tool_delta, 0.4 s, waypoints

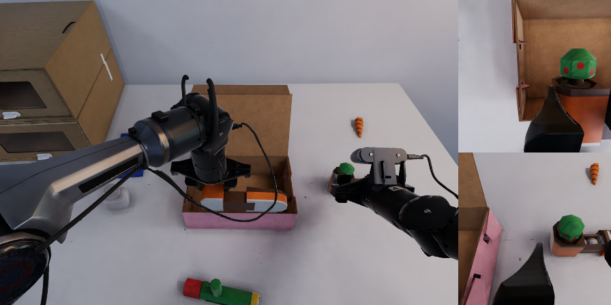R 251 470 329, -4 62 78, 100 5 1, 66. L -39 469 318, 0 98 18, 100 1 -5, 44. Camera 575, -1 76 65, 100 1 0

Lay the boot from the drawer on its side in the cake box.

R485508508495496496499 L503499499500499497488
